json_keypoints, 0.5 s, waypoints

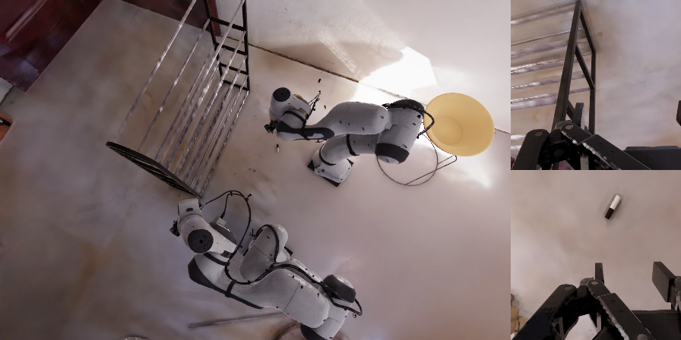R 303 -231 191, -1 0 -100, 39 92 -1, 51. L 350 370 418, 50 -1 -86, -2 100 -3, 88. Camera 59 282 1468, 15 -20 -97, -80 -59 0
{"right": {"points": [303.5, -230.2, 311.2, 288.9, -263.4, 191.4, 316.4, -197.7, 191.0]}, "left": {"points": [289.1, 371.9, 521.8, 348.4, 424.1, 416.6, 350.7, 316.4, 419.7]}}

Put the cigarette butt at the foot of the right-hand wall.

{"right": {"points": [277.6, -215.1, 198.5, 246.4, -231.6, 79.9, 277.0, -179.5, 80.0]}}
